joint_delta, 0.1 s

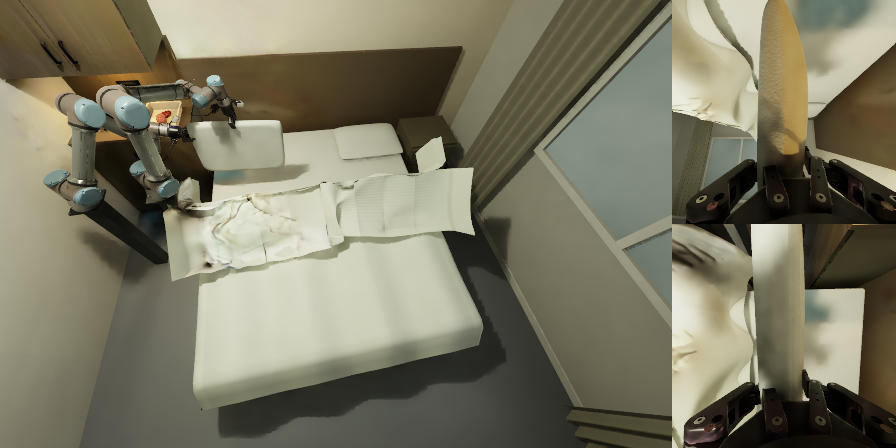R joints -135 -101 -101 -64 85 50, 287 -710 539, -2 -11 -99, 100 -8 -1, 43. L joints -128 -132 -111 35 38 24, 300 -472 497, -7 -96 -28, 100 -8 0, 46. Camera -1200 -976 1695, 49 -15 -86, -22 -97 4

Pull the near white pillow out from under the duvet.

R499503510461533500461 L512568467400503559460
